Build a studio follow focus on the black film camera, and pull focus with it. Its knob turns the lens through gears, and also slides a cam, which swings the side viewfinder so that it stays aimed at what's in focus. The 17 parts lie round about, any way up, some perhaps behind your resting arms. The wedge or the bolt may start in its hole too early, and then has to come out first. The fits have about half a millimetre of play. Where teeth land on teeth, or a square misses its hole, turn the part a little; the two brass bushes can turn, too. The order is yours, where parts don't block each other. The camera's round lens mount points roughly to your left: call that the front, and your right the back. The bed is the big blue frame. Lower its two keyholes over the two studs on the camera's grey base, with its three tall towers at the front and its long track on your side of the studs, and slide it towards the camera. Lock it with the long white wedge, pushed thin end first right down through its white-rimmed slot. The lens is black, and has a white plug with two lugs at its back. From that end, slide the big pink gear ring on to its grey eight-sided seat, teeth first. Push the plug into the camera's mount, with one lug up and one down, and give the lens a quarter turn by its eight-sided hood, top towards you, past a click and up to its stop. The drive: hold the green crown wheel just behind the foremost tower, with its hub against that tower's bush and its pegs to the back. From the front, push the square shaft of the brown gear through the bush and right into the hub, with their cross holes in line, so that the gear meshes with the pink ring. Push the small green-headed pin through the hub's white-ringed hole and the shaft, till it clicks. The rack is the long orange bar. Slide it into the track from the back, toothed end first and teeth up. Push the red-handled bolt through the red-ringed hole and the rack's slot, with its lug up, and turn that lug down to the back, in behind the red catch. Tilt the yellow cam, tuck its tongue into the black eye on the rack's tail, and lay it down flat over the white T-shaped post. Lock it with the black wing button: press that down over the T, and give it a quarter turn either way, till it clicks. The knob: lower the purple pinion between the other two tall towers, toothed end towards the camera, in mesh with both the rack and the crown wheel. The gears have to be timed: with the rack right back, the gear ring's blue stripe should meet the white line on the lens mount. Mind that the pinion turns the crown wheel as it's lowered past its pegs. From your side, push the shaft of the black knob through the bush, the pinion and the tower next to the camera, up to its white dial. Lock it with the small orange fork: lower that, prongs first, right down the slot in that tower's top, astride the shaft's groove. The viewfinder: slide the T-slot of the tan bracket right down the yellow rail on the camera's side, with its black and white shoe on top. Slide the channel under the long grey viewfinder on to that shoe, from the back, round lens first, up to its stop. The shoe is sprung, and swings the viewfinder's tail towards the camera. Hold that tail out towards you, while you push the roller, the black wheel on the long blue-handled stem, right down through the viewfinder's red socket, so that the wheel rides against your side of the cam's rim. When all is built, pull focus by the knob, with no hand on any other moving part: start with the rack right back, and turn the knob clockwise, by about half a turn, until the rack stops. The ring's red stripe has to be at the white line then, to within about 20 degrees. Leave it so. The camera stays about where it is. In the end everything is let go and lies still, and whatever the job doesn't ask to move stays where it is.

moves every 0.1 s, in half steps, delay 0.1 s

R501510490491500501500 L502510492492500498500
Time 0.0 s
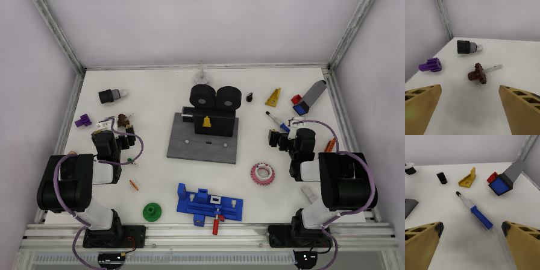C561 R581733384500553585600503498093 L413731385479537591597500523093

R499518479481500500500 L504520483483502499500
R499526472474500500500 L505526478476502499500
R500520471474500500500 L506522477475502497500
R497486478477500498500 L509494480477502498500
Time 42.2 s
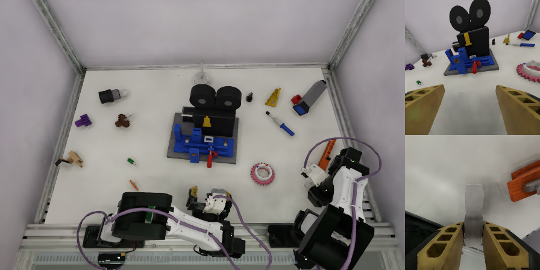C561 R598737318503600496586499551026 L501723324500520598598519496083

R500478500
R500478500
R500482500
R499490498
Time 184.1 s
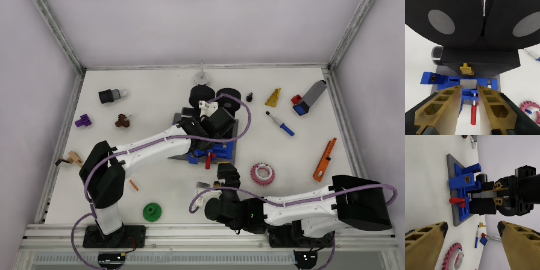C561 R512713335481535591515409538079 L502712371503573568600500495025

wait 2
L500498500494506499490
L501500502488512496490
L501500502488512496490
L500498500491508497490
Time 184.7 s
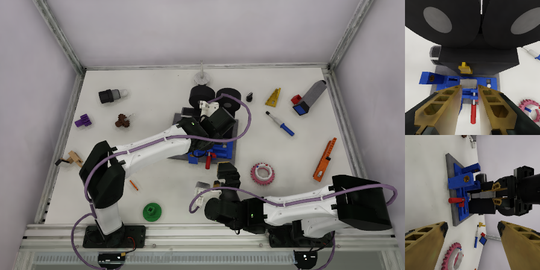C561 R512713335481535592515409538079 L503712370505574567600500493025

L497494502493504497490
L497492502496504498490
L495492503
L496492505
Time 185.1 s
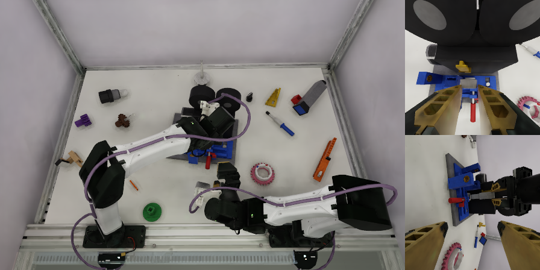C561 R512713335481535592515409538079 L503712370507575565600499491025

L495494503
L497496502
hold
hold
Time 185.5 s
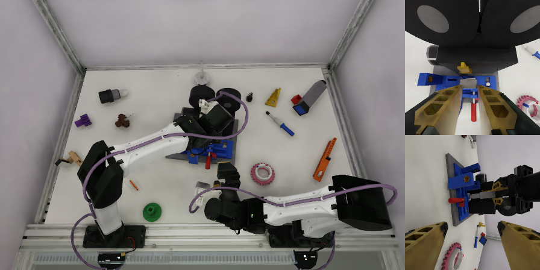C561 R512713335481535592515409538079 L502712371508576564599499490025

hold
L501496502
L501496502
L502496503
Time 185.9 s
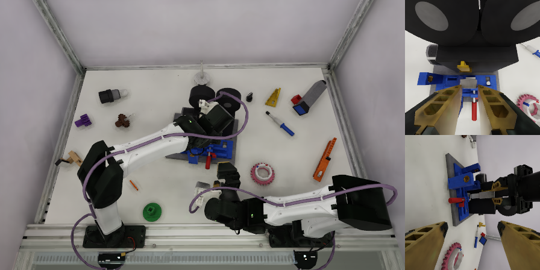C561 R512713335481535592515409538079 L502712370508577564599499489025

L502494503
L503496505502498496490
L504498507
L504502507
L502508506
L501512504
L499516503
L501514502
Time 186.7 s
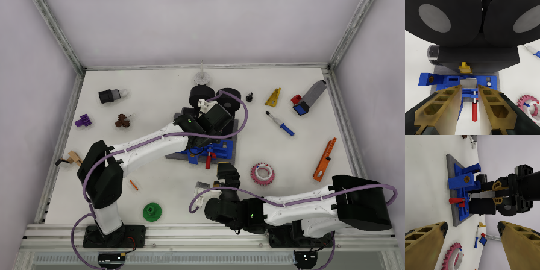C561 R512713335480535591514409538079 L502712371507576564599499490025

L500516500
L500516500
L500516500
L502516499
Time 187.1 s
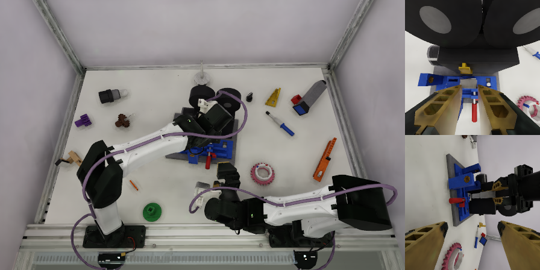C561 R512713335480535591514409538079 L502712371508576564599498490025

L503516501
L503516501
L504512502
L503510501
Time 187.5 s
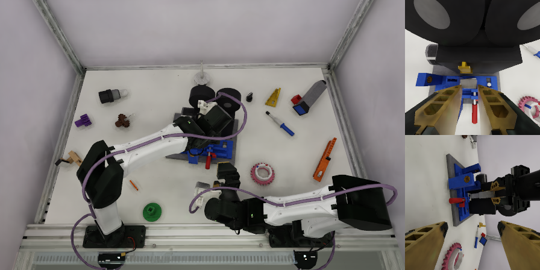C561 R512713335480535591514409538079 L502713371508576565599498490025

L503512501
L502514499
L499514498
L500512500
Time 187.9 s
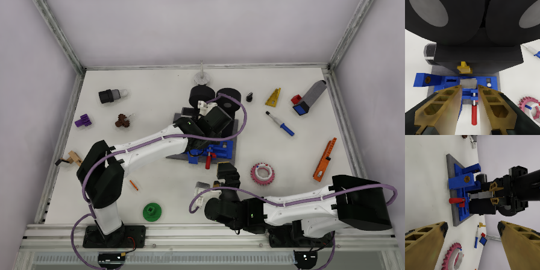C561 R512713335480535591514409538079 L502714371508576565599497490025

L502510499
L502506499
L500506500
L500506500
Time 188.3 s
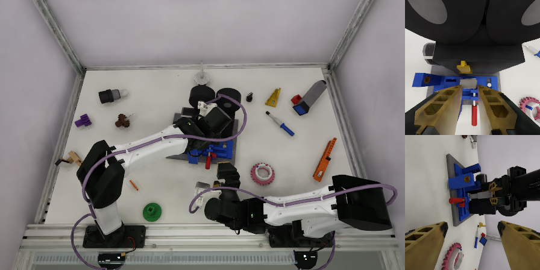C561 R512713335480535591514409538079 L502715371509576565599497490025

L500506500
L502506499
L500506500
L500506500
L500506500
L500504500
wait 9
L502502503502498499490
L505502508506498498490
L505508508506498498490
L503514505507498500490
L505518504507498500490
L506520506507498500490
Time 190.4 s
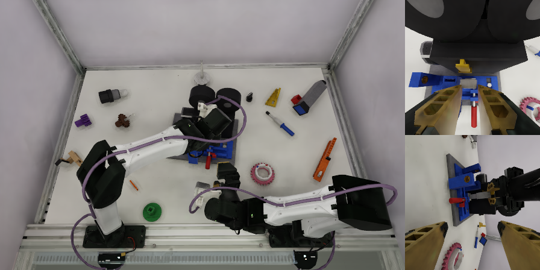C561 R512713335480535591514409538079 L502717371509576565599497490025

L505520504506498501490
L502520503
L501522502502498503490
L500522500
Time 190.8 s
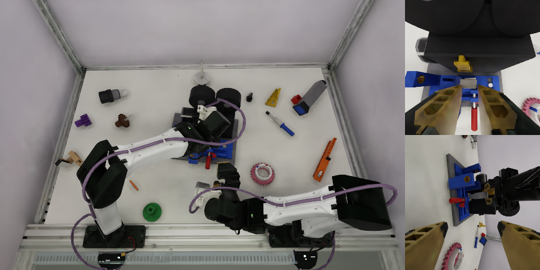C561 R512713335480535591514409538079 L502719371510575565599496490025

L499524498502500506490
L498522497500500507490
L498522497500500507490
L497522495500500507490
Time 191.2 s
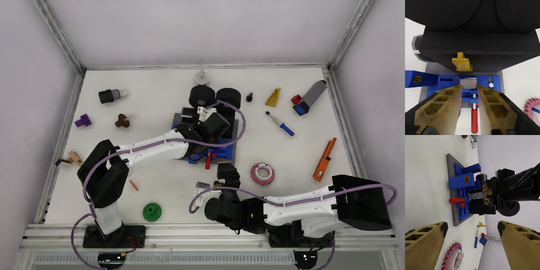C561 R512713335480535591514409538079 L502721371510575565599496490025

L497520495500500507490
L497518495500500507490
L498514497500500507490
L497516495500500507490
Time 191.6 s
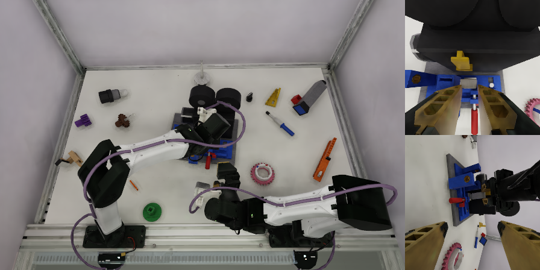C561 R512713335480535591514409538079 L502722371510575565599496490025

L498514497500500507490
L496512498500498507490
L494508499500498507490
L493504497
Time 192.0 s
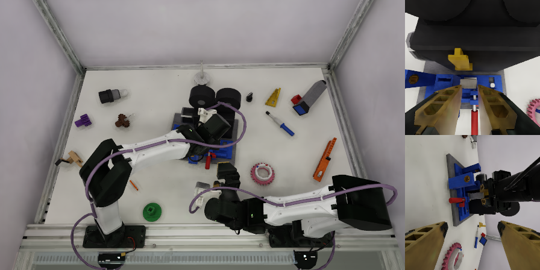C561 R512713335480535591514409538079 L502723371509576565599497490025

L493500497
L493500497
L494500499
L493500500
